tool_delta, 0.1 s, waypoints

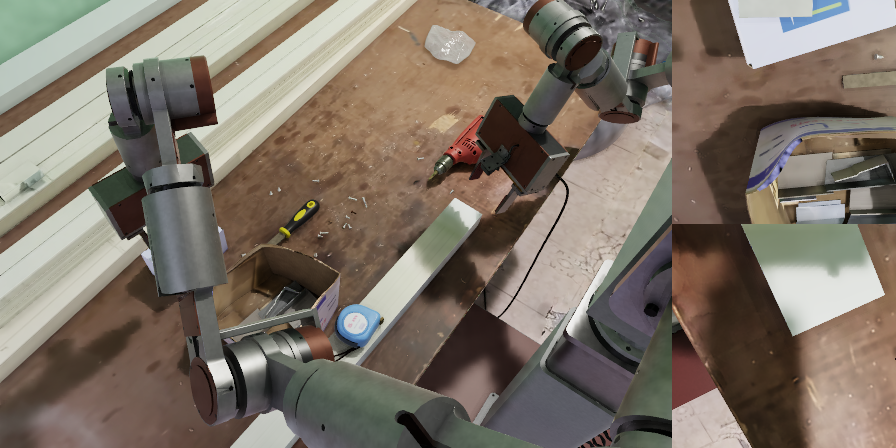R 284 785 617, -23 97 -10, -42 0 91, 78. L -257 695 477, -9 99 11, 76 0 65, 79. Camera 914, 0 82 57, 100 0 0

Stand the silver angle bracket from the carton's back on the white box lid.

R500500500500500500498 L493499493500500499501
